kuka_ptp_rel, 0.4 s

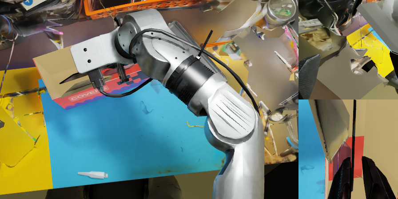R joints -88 -23 78 36 22 19 65, 337 13 89, -2 32 -95, 93 35 9, 13. L joints 57 70 89 -3 -47 42 -82, 160 354 254, 70 -40 -59, -47 -88 4, 82. Camera 134 6 846, 17 -9 -98, 0 -100 9

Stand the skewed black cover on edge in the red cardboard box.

R: PTP_REL {A1 -1.95, A2 -2.03, A3 -0.73, A4 -3.50, A5 0.99, A6 2.49, A7 1.25}
R: GRIP(12.5)
